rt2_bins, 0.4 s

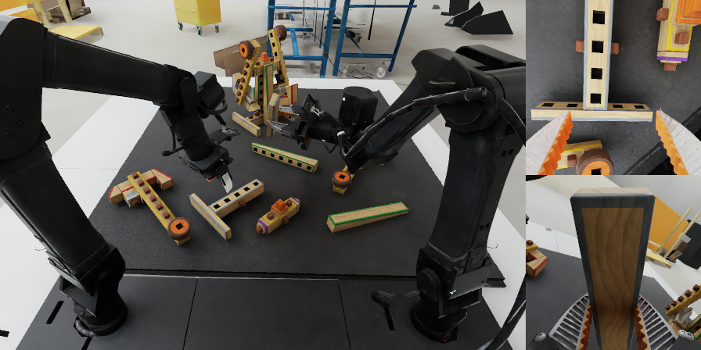R 390 -23 225, 44 90 -2, 78 -37 50, 31. L 263 116 136, 10 -27 -96, -69 -72 13, 63. Camera -218 11 557, 77 0 -64, 1 -100 1

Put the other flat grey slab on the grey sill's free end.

0 128 128 128 128 128 128 200 128 127 107 132 127 123 77
